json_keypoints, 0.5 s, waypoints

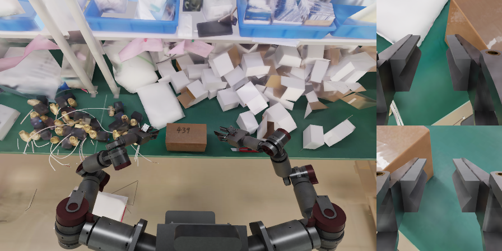R 495 -126 174, 53 45 -72, 65 -76 0, 25. L 489 225 174, 52 -31 -79, -50 -86 0, 25. Camera 13 55 1274, 42 -1 -91, 2 -100 2
{"right": {"points": [430.9, -179.9, 260.0, 480.2, -108.4, 174.1, 509.3, -142.9, 174.0]}, "left": {"points": [426.1, 261.8, 269.3, 477.8, 205.5, 174.2, 500.2, 244.2, 174.0]}}

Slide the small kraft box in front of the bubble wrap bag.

{"right": {"points": [431.1, -180.1, 265.0, 480.3, -108.2, 179.5, 509.7, -142.9, 179.3]}, "left": {"points": [426.5, 263.4, 274.3, 478.2, 206.7, 179.3, 501.1, 246.1, 179.2]}}
